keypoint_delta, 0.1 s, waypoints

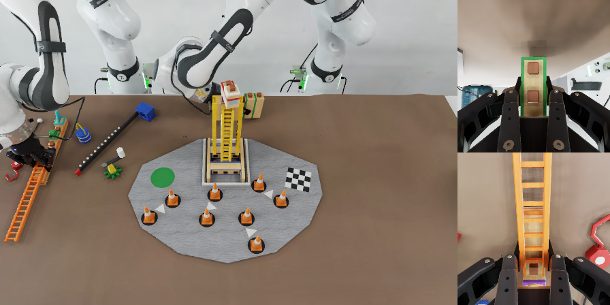R -552 867 562, -1 100 0, -100 -1 0, 32. L 88 837 807, 84 54 8, -10 -1 100, 32. Camera 890, 3 81 59, 100 -3 0

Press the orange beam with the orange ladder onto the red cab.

R499504496497500500506500500 L498519500508494463501493527
